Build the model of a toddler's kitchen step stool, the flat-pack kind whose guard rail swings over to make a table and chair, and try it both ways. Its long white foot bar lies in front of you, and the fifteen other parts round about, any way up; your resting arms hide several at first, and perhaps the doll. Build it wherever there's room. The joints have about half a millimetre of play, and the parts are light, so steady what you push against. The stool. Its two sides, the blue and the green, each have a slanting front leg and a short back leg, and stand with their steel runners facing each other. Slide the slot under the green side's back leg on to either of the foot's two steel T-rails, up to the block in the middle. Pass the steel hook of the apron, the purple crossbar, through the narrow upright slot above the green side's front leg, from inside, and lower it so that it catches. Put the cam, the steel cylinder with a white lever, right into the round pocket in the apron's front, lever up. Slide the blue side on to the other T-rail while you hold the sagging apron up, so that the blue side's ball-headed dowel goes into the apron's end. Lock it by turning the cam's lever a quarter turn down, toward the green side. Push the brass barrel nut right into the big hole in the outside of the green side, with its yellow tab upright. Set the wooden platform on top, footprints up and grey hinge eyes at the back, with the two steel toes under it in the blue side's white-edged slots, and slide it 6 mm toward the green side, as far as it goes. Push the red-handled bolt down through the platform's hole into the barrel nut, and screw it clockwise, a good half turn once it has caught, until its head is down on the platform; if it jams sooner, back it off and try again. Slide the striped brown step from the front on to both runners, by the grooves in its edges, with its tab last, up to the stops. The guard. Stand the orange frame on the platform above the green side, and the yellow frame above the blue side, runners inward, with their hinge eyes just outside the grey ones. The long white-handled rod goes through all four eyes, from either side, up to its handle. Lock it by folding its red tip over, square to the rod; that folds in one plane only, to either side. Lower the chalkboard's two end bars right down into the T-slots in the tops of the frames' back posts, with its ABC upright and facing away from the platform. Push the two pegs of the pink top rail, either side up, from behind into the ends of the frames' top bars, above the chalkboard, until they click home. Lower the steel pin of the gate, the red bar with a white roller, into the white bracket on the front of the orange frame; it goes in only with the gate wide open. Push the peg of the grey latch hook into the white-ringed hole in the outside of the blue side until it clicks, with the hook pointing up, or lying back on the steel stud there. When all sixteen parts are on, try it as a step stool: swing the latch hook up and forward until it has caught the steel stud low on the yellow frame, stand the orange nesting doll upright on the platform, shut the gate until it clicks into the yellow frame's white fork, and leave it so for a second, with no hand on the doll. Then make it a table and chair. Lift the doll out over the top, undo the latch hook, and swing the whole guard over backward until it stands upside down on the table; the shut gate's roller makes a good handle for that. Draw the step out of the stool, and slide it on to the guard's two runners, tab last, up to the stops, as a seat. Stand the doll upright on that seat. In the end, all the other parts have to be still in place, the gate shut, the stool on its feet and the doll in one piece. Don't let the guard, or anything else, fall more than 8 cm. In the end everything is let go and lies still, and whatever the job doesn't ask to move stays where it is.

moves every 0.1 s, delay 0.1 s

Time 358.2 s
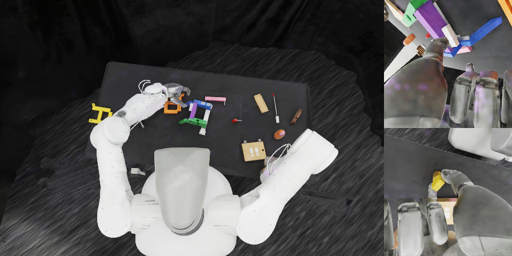C572 R591815295506597478444485418019e591686294 L488794386546587482517511598057e422710315

R500487500
R500486501
R500491501
R500493500
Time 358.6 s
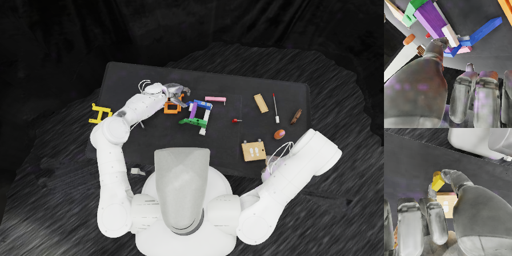C572 R591810295506597478444485418019e590681292 L488794386546587482517511598057e422710315

R500492500
R500495500
hold
hold
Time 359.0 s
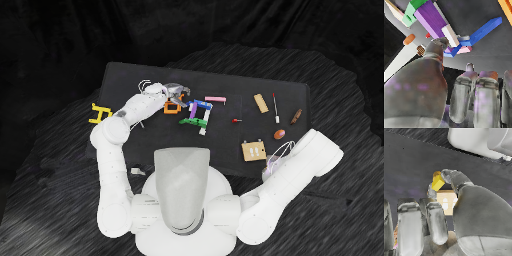C572 R591807295506597478444485418019e589678292 L488794386546587482517511598057e422710315

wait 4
R500495504500499500490
R500491508500498500490
R500490509500497500490
R498490509500497500490
